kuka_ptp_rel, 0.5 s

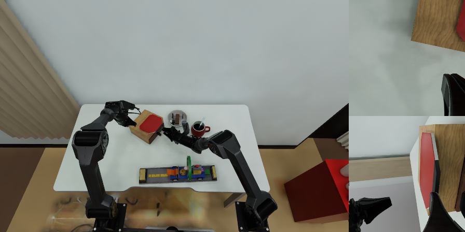R joints 32 147 -75 -27 -56 96, 433 81 122, 55 81 -22, -12 -18 -98, 26. L joints 1 117 -82 -4 46 26, 440 287 186, 21 -5 -98, -39 -92 -4, 0. Camera -110 18 1065, 57 1 -82, 0 -100 -1

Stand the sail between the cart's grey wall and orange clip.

R: PTP_REL {A1 0.09, A2 -0.04, A3 0.16, A4 0.46, A5 -0.12, A6 -0.40}
R: GRIP(25.4)
L: PTP_REL {A1 -0.11, A2 0.09, A3 -0.16, A4 0.05, A5 0.06, A6 -0.14}
